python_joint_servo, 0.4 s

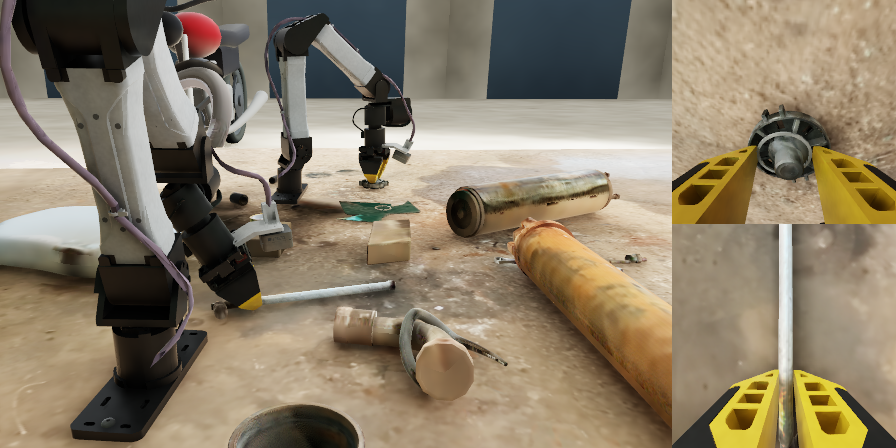R joints 94 75 27 -34 30 71, 67 -234 8, 49 17 -86, 35 -94 2, 10. L joints 28 88 49 -50 1 41, 216 547 29, 3 0 -100, -21 -98 0, 46. Camera 251 -934 330, -9 95 -28, 100 10 0
right.servo_j([1.647, 1.303, 0.466, -0.585, 0.530, 1.241])
right.gripper.move(0.010)
left.servo_j([0.489, 1.533, 0.850, -0.864, 0.020, 0.709])
left.gripper.move(0.046)

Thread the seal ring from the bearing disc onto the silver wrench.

right.servo_j([1.652, 1.297, 0.473, -0.593, 0.536, 1.251])
right.gripper.move(0.000)
left.servo_j([0.487, 1.530, 0.850, -0.875, 0.025, 0.725])
left.gripper.move(0.038)
